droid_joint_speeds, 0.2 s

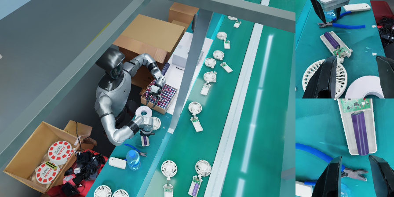R joints -74 -49 76 -21 -2 53 79, 226 -105 89, -12 -6 -99, 91 40 -13, 26. L joints -9 73 -22 -23 -47 0 -55, 179 64 156, -1 -93 -37, -100 1 1, 37. Camera 433 -469 1128, -25 49 -84, 89 45 0

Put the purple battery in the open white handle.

[-0.13, -0.05, 0.15, -0.01, 0.25, -0.02, -0.20, 0.68, 0.00, 0.00, 0.00, 0.00, 0.00, 0.00, 0.00, 0.54]
